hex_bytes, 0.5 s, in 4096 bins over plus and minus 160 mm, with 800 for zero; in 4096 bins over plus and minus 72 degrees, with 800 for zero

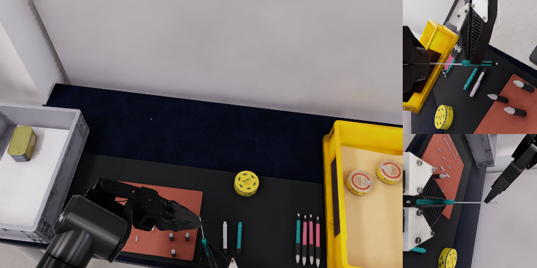R 13 913 255, -34 24 91, 94 1 35, 10. L -13 821 296, 80 60 1, -26 33 91, 1. Camera 1001, 0 83 55, 100 0 0

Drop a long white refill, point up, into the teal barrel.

800800800800800800FFF9798029408008007FFFFF
